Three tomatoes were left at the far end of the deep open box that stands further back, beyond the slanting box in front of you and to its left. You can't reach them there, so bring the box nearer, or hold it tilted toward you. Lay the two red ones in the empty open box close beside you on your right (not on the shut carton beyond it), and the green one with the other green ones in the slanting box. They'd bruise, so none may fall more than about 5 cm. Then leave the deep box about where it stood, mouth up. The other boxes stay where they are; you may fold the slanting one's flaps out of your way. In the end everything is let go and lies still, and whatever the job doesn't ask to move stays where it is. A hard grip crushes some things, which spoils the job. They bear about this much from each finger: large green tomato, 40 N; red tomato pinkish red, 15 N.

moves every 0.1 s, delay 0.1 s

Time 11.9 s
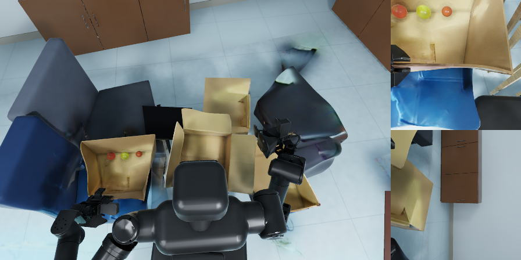C559 R577737410471526592595499530105e575767296 L387796327519587546498547412007e396716227

L488515476
L491513481
L494510487
L497508491
L499506493498499500521
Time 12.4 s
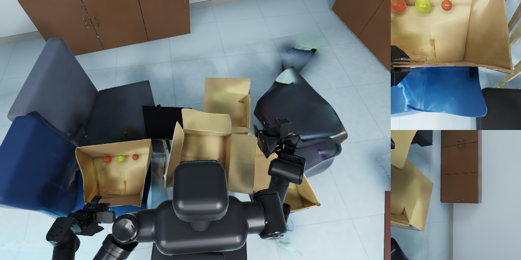C559 R577737410471526592595499530105e575767296 L383800321518587546498547412005e398714225

L499505494499499500521
L499505494498499500517
L500505493498500500506
L500504494
L499503495
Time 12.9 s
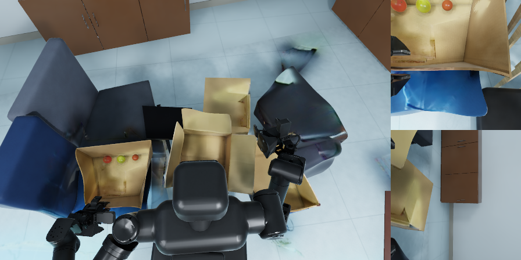C559 R577737410471526592595499530105e575767296 L383800320518587546499547412025e398714225

L500503496
L500502497
L500494496499500500524
L499487493500500500524
L500473489501500500517
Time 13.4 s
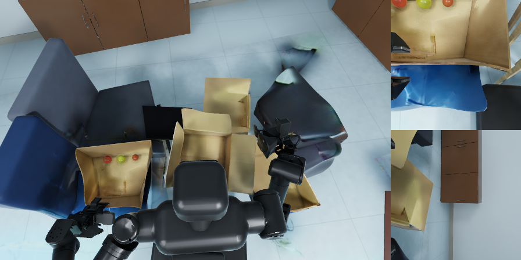C559 R577737410471526592595499530105e575767296 L383800318518588544499545411039e399713224

L499463485500500500505
L499458494
L498458504
L500468510
L499479510
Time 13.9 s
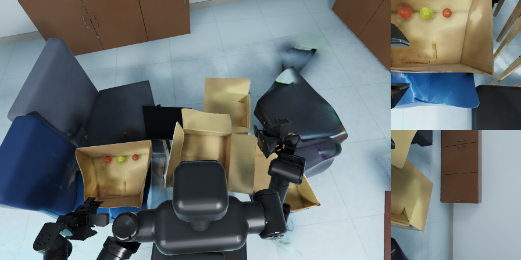C559 R577737410471526592595499530105e575767296 L383783315518588544499545411049e403706219

L500490506
L500496503
hold
hold
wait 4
R498500500501499500461 L500500502501498499517
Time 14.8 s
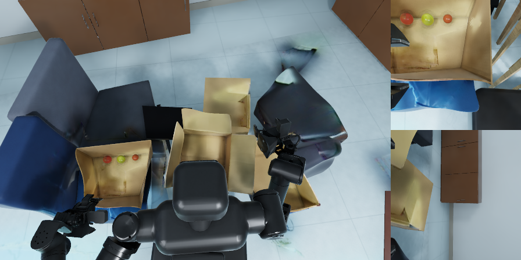C559 R577737410471526592595499530105e575767296 L383779317518588544499545411049e403705219

R495500500501498499461 L499500504501496498517
R490502499502496498468 L498500510502492496512
R485502498504494497487e509498483 L497501514502489494500
R479503498505491496500e513497477 L497501518503486492500
R477506497506490494500 L497501520504484491500
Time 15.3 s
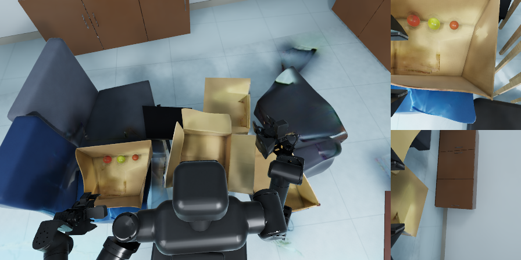C559 R572735410465521591593494537066e576767292 L381779321517585549514547413065e403707220

R474506497506489494500 L497502521504483490500
R472507496506489494500 L497502521504483490500
R472505497507489494500e520492483 L496501521504484491500
R471506497507488494500e523491485 L497501521504484491500
R473507496506488493500 L496501521504483490500
